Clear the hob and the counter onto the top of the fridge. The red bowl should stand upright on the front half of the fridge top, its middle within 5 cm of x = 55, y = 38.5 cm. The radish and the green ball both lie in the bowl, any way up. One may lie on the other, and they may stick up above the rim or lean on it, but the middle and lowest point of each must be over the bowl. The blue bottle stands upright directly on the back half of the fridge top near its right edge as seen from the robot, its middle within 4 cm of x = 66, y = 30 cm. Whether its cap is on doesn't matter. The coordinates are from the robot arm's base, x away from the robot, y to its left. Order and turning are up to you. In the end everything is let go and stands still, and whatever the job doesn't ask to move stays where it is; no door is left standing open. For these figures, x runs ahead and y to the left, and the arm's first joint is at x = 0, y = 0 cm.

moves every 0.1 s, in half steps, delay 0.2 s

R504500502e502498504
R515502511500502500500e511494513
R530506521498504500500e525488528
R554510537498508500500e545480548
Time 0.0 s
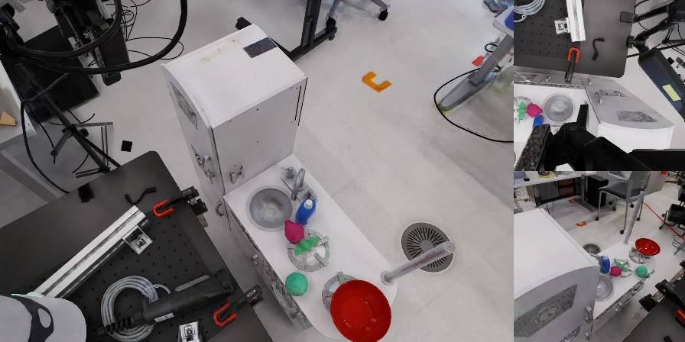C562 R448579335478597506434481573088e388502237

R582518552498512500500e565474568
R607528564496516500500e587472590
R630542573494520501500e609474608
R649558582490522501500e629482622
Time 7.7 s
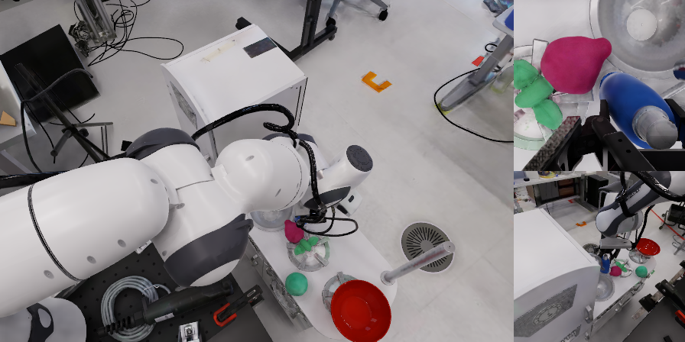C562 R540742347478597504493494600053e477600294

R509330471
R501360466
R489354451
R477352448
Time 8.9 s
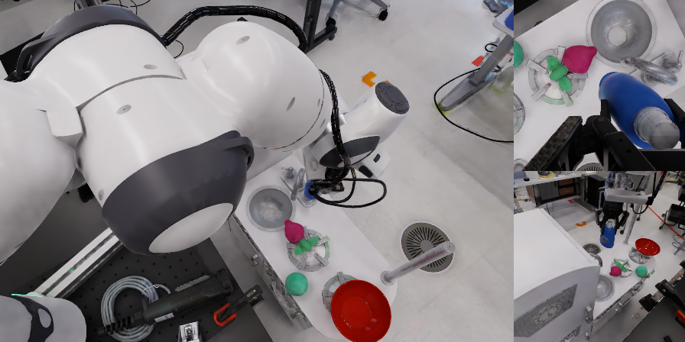C562 R541688350479598506492492599052e476552292

R438344544494502501490
R439354552494504501490
R440366560494504501490
R442376566494504501490
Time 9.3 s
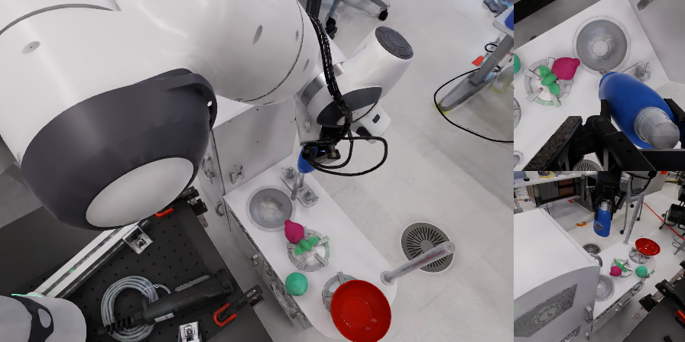C562 R534666361478597506491492599052e469539292

R445386574494504501490
R452392583494504501490
R462406582496506500490
R470418577496506498490
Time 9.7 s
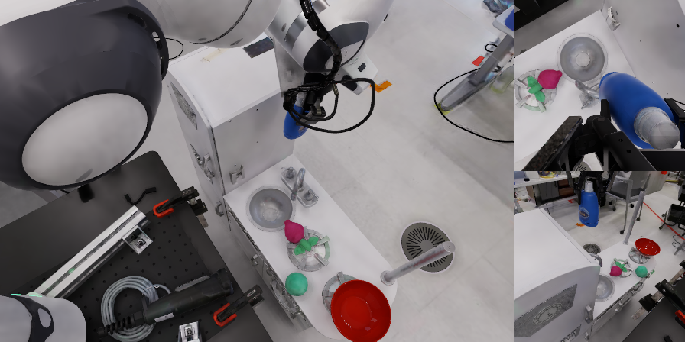C562 R525652374478597506490492599052e463533295

R479432568496506498490
R482440562494506499490
R488446558494506499490
R490460563494506499490
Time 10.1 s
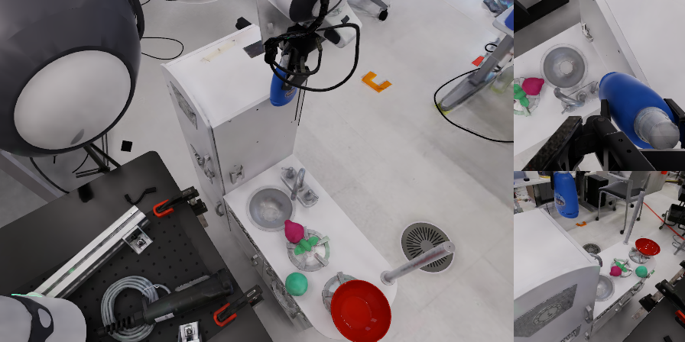C562 R517640388478597506490492599052e459532299

R493472569494506499490
R497484567494506499490
R507518548494506499490
R517542524494506497490
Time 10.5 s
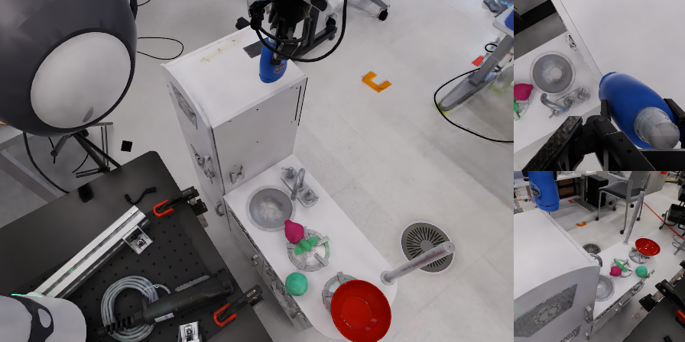C562 R510632401477597506490492599052e457535304

R527556505494508497490
R532554497494508497490
R534544497495508494490
R534528497497506492490
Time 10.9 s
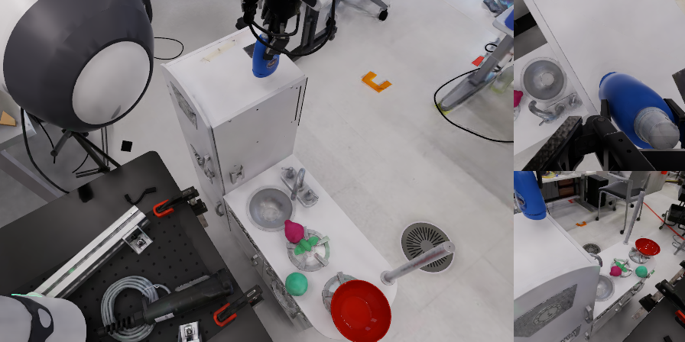C562 R508639406474597505490492599052e457540308

R534520497497506490490
R532516495497506490490
R531516493497506490490
R531520491495506492490
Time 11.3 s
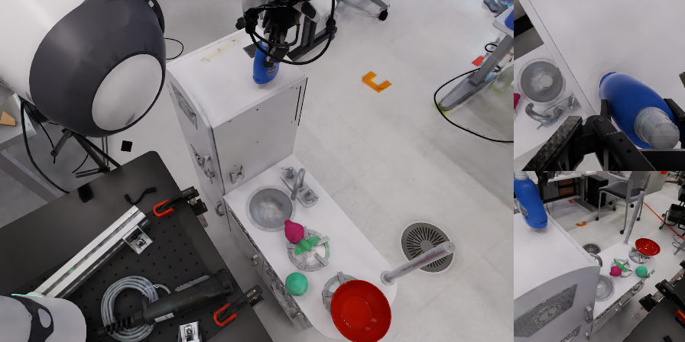C562 R508643406474596505491492599052e458543309

R531522489495506492490
R531520489495506492490
R533514489497506490490
R533508489497506490490
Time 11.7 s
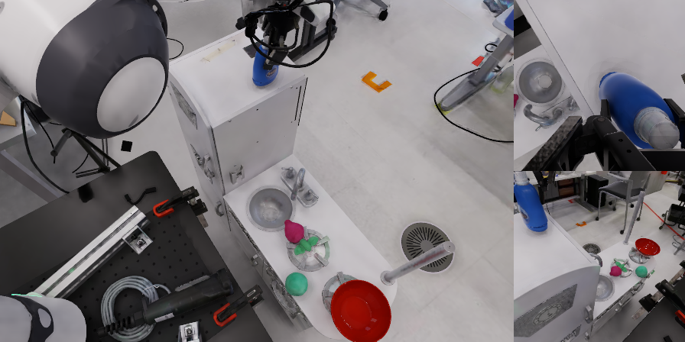C562 R508645407474596505491492599052e458544309

R533504489497504490490
R531504487495504490490
R531504487495504492490
R531504487495504492490
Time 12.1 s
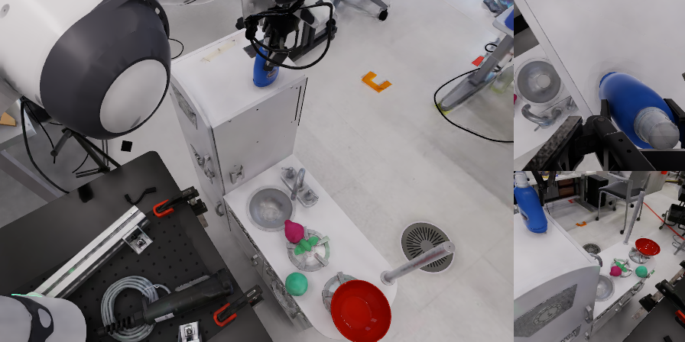C562 R508646407474596506491492599052e459545310

R527504487495504492490
R521502490497504494490
R514502495
R506502497
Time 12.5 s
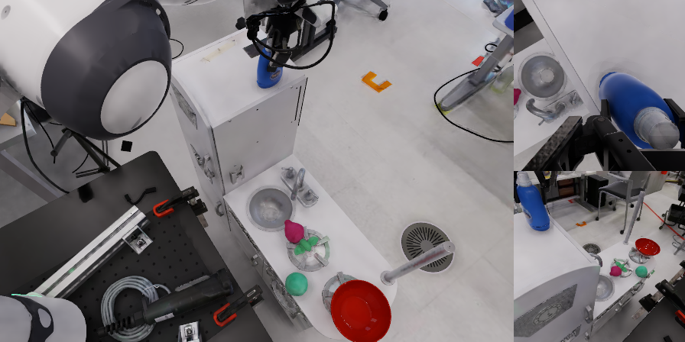C562 R511646406478597504492494599052e459545309

hold
hold
R496502500
R496502500
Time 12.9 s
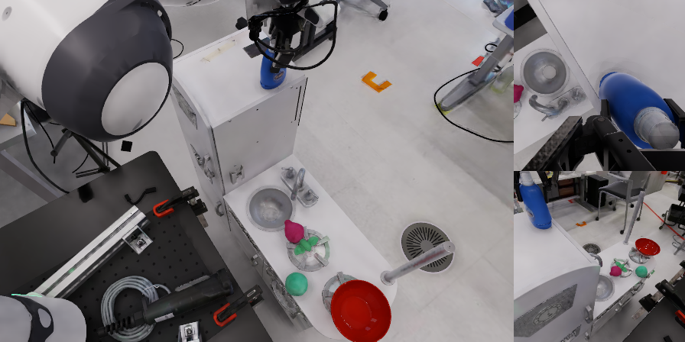C562 R512646405479598504493494600052e459545309

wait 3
R496502500
hold
hold
R498502500500500502528
R498502500500500502528
R498502500500500502528
R500498500500500500521
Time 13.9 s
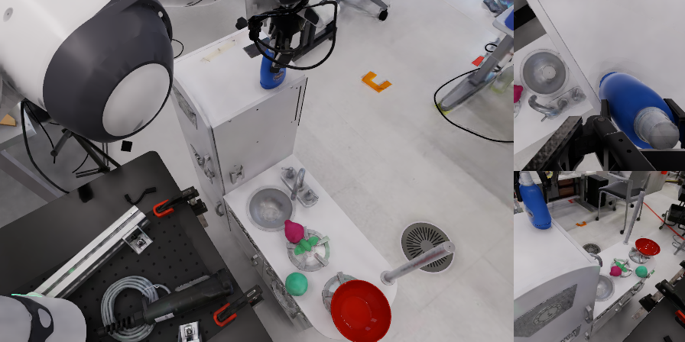C562 R512647405478598504493494600059e459545309

R502492500500500500512
R504488500
R504488500
R502490500
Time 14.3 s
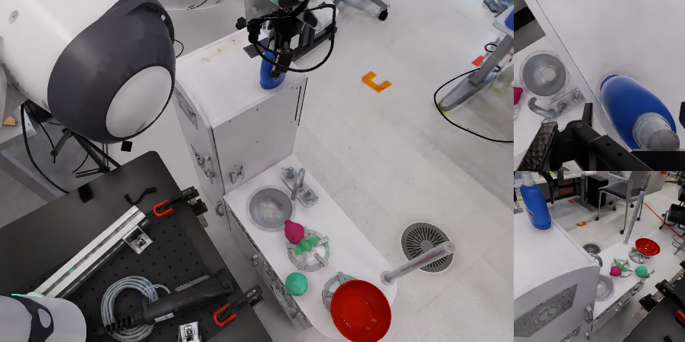C562 R512648405478597504493494600080e460546309

R500492498
R498494496
R497496494
R495496494
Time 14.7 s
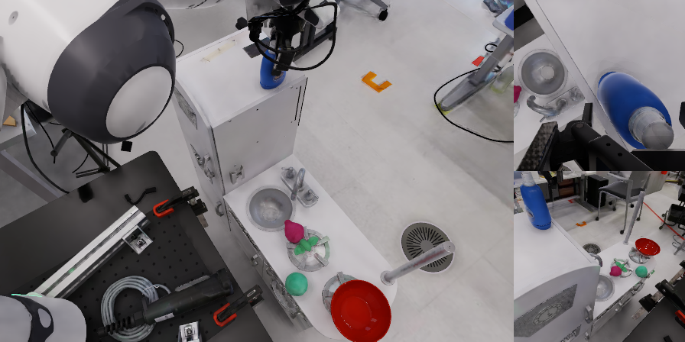C562 R512647406478598505493494600080e460546309

R495498494
R504472496
R510448495
R521412494
R531386493
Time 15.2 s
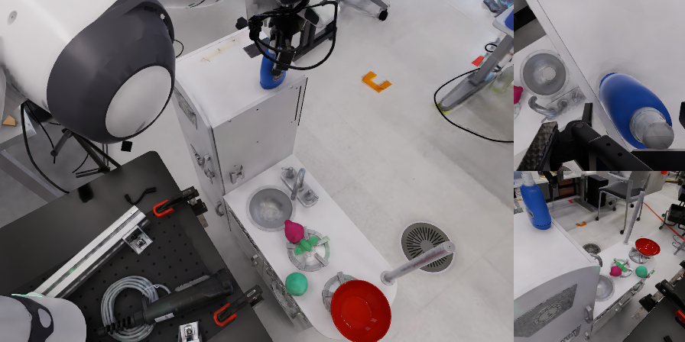C562 R512645406478597504493494600080e459545309

R550408477496494496495
R567440463493490493495
R574476454491486491500
R571516443489484491500
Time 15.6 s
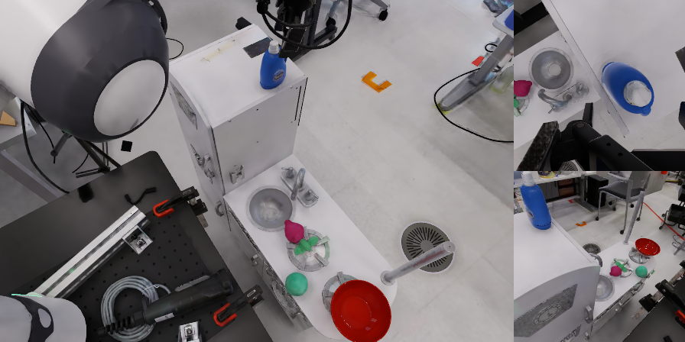C562 R518629403478598502492496600075e460543307

R564540437489482489500
R558556436489482489500
R549566431489480489492
R541570430489480489492
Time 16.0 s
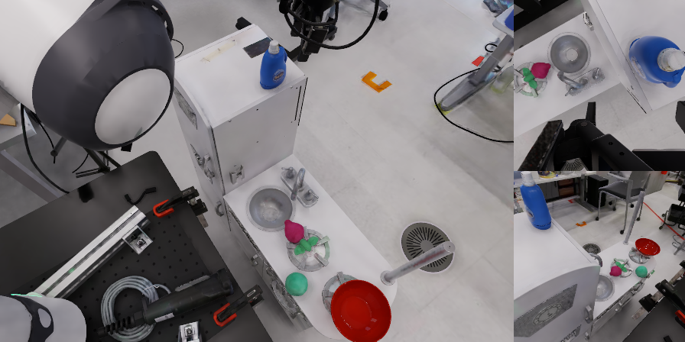C562 R526629395482598497487501599075e461543306

R539570430491480489494
R533572426491480487500
R530570423493480487500
R524566421493482487500
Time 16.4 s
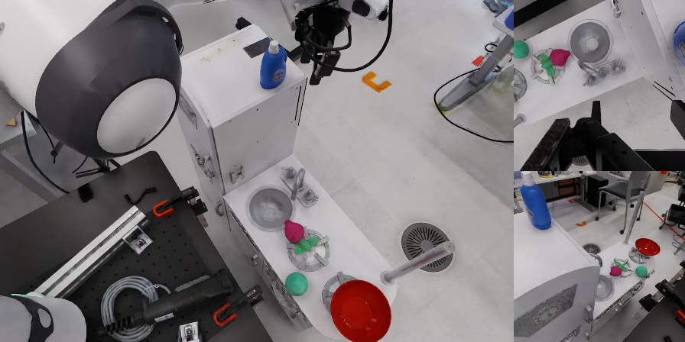C562 R532638385486598489481508598067e463544305

R520564420493482489494
R518562418493480489494
R516560418493480489495
R514562418493480489500
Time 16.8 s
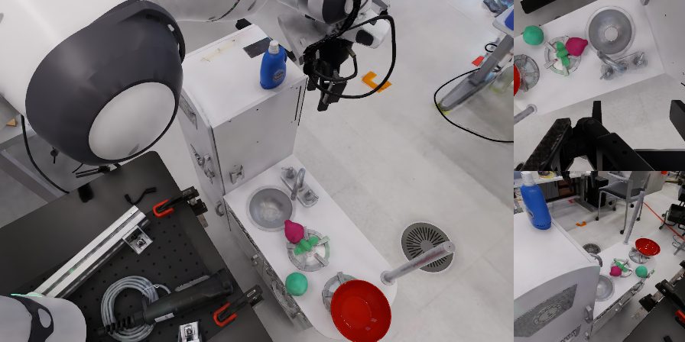C562 R537649373491598483475514596061e464542303

R514562418493480489500
R512562422495480488500
R512562422495480488493
R510562423495480488493
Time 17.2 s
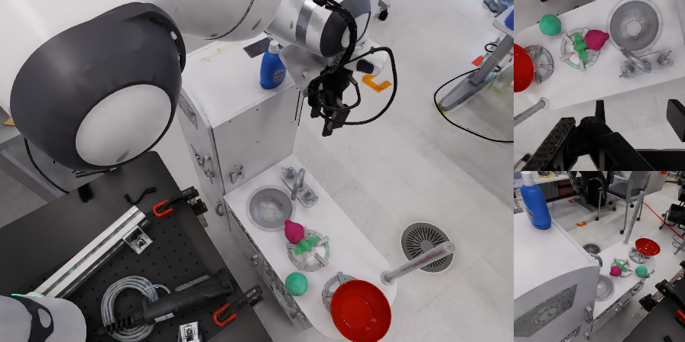C562 R540658363496598479470519594061e464541301

R510560423495480488495
R509562425495480488500
R509562425497480488500
R509562429497480490500
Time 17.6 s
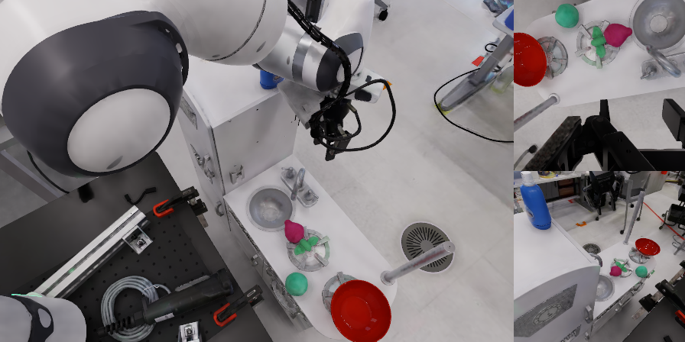C562 R542668352502597475466524591054e465541300

R509564429497480490494
R509566429497480490494
R509568433497480490495
R509572433497480490500
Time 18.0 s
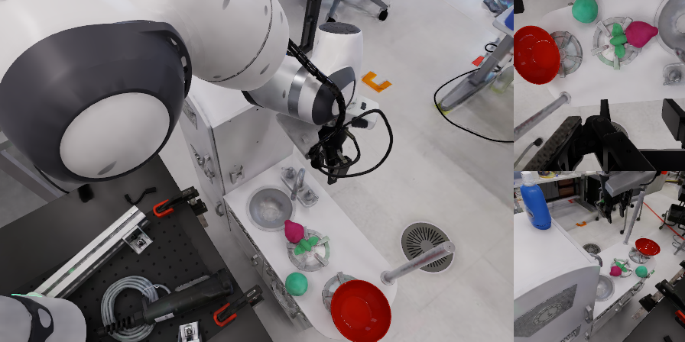C562 R544677340508596472461529587048e466541299

R512576435497480490500
R512576439497482490500
R512576439497482488494
R512578441497482488494
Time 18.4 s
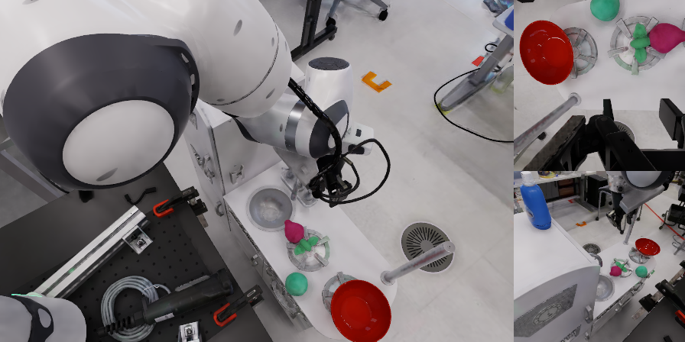C562 R545687329514594470456533584048e468543298

R510576441497484488495
R510576443497484488500
R510576443497484488500
R511574445497484488500
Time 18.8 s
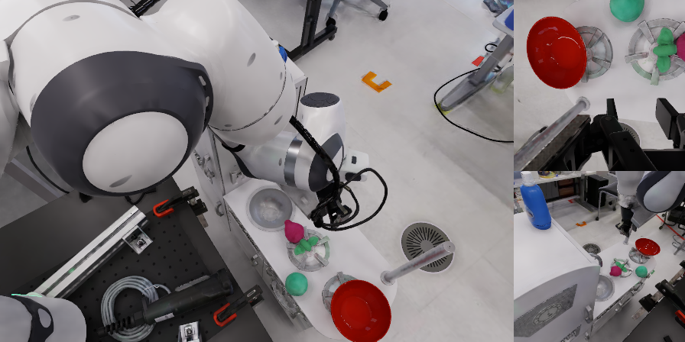C562 R547696319519593469453536580042e470548299

R513576446497484488500
R515578446499486490500
R517578450499486490500
R523580449499488490495
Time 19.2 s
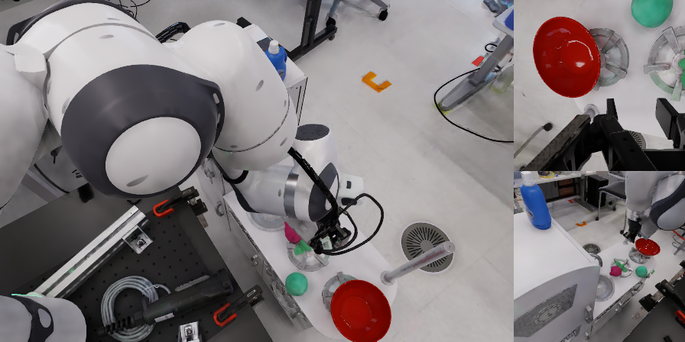C562 R549708308525591467450541576042e472556301

R528578457499488492495
R531574465501488492500
R528562477501490494500
R527556485501490494500
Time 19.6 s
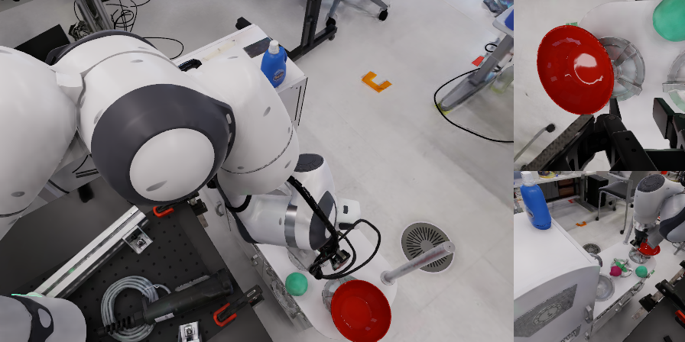C562 R550717298527590467449543574037e474564302

R525548491502492496500
R524542496504492496500
R522536496504492496500
R520532496504492496500
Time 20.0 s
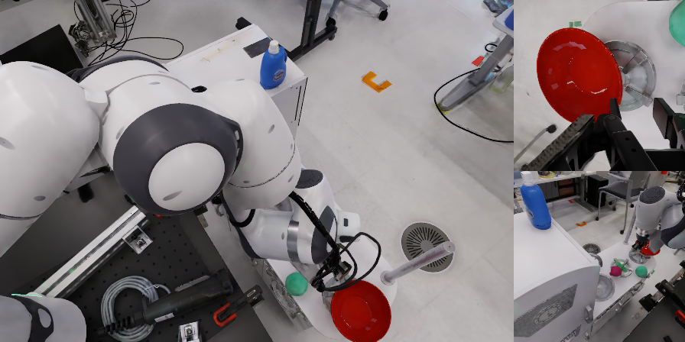C562 R552723295529590466449544573037e475570302

R518530498504494498500
R516530500504494498500
R516530500506494497500
R514528503506494497500
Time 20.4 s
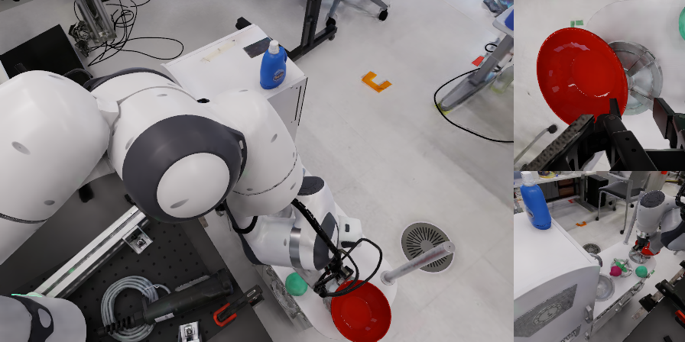C562 R554726292530589466449545573037e476574301

R511524505506494497500
R509520507504492498500
R507516509504492498500
R507514511504492498500
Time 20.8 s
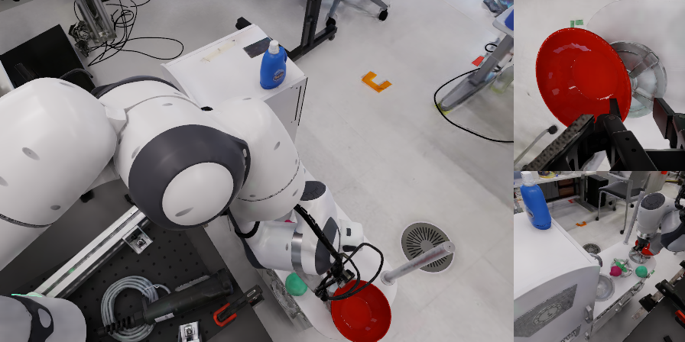C562 R555728291530589466449545573037e476575301

R507512511504494498500
R507512509504494498500
R505510508502494498500
R504508504
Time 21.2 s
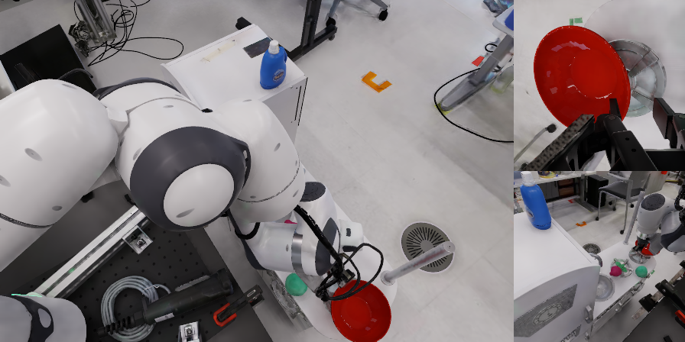C562 R555728292531589467448544573037e476576300

R502506502
hold
hold
R500496502
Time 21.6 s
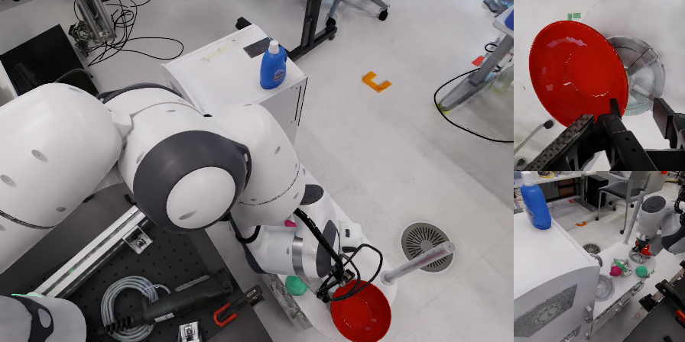C562 R556730292532590469447544572037e477578300

R498496500
R498496500
R498496500
R496498498
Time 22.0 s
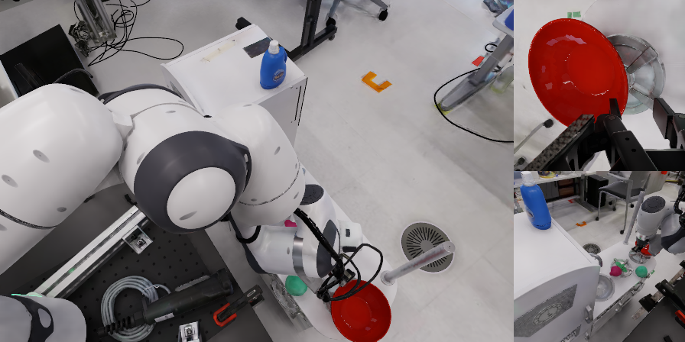C562 R556730293532589469447544572037e477578300

R496498498
R496498498
R496498496
R505522485
R510540477
R515554472
R522558476
R524556483
R525548489
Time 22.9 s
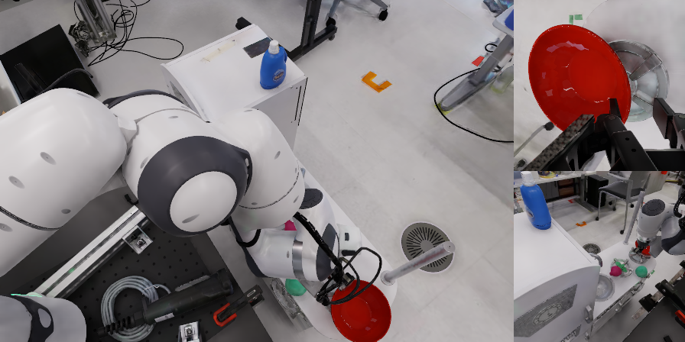C562 R556733290532589467447545572037e477581300

R524542496
R522536498
R518532498
R516532498
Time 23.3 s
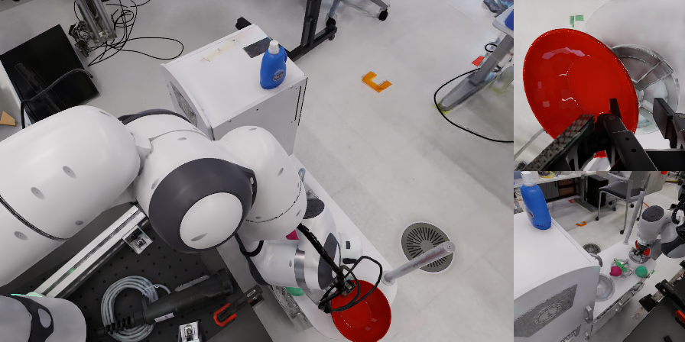C562 R558738287532589467447546571037e478587298

R514530499
R514530499
R512526501
R508520501
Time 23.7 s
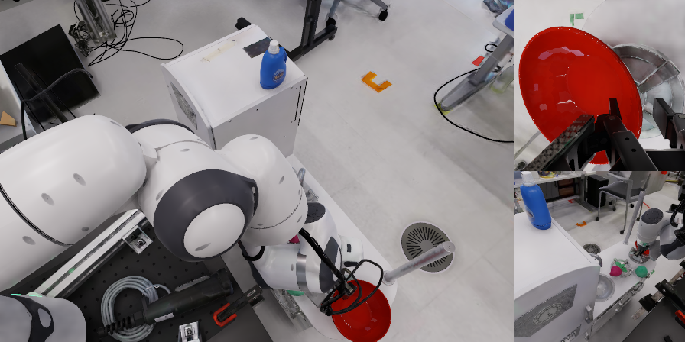C562 R559741286533589468447546571037e478590296

R506516503
R504512504
R504512504
R504512504
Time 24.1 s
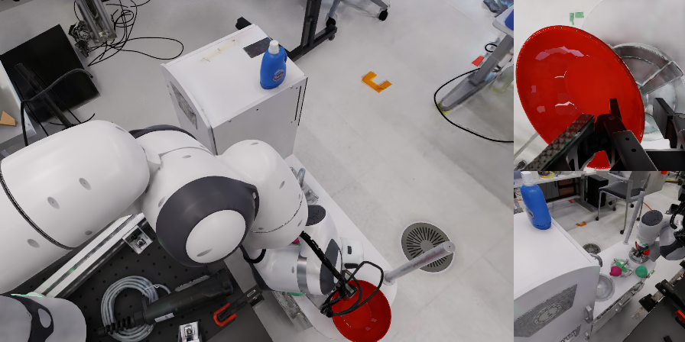C562 R560743286533589468447546571037e479592295

R502510502502502504463
R502508500502502504463
R500504500500500502466
R500502500500500502476
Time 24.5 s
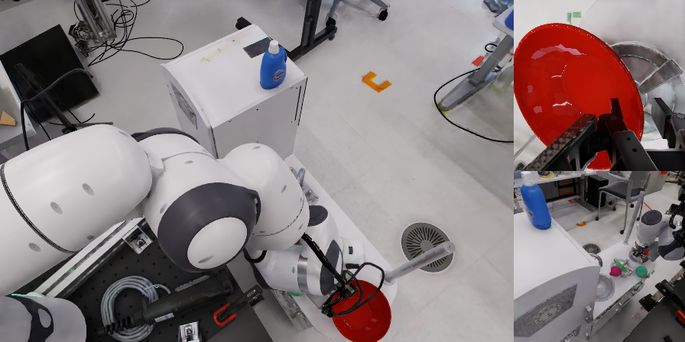C562 R561744286532589468447545572029e479593294

R498500502500500500486
R498500502500500500494
R498500502500500500494
R498500502500500500494
